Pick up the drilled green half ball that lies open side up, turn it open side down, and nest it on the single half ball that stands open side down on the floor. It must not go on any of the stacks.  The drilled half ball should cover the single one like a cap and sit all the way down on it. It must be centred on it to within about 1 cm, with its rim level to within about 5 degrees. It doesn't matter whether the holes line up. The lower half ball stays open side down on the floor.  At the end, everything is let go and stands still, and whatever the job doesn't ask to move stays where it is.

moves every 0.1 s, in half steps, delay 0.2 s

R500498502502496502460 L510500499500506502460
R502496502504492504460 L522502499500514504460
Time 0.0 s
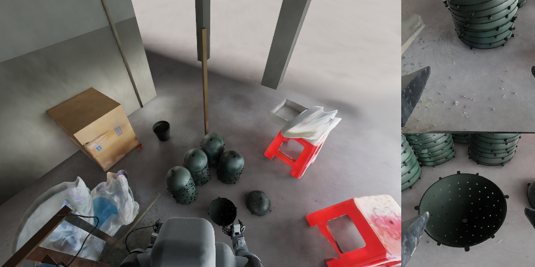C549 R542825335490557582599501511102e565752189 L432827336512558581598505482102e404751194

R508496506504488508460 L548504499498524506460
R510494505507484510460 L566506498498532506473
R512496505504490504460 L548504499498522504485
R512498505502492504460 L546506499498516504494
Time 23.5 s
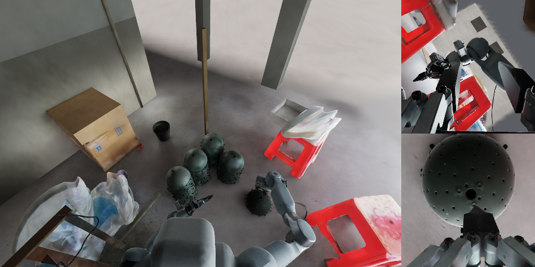C549 R610837384504600507542492590000e609740291 L512790362586466538490415448040e404783261

hold
hold
hold
hold
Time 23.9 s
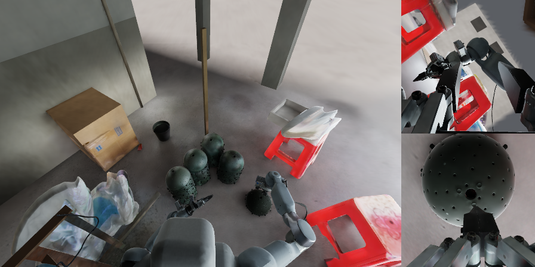C549 R610837384504600507542492590000e609740291 L512790362586466538490415448040e404783261

hold
hold
hold
hold
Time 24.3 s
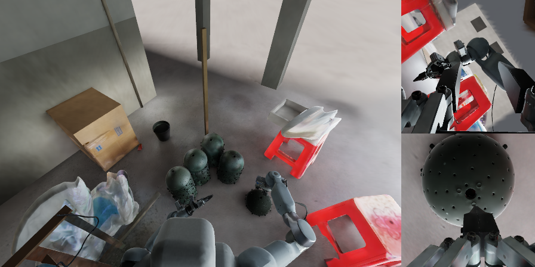C549 R610837384504600507542492590000e609740291 L512790362586466538490415448040e404783261

hold
hold
hold
hold
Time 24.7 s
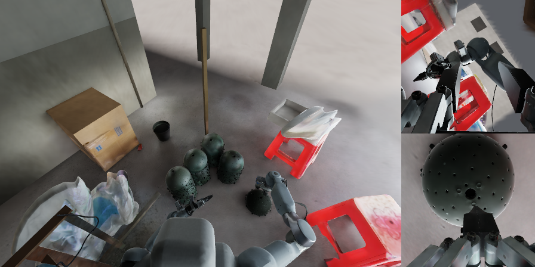C549 R610837384504600507542492590000e609740291 L512790362586466538490415448040e404783261

done
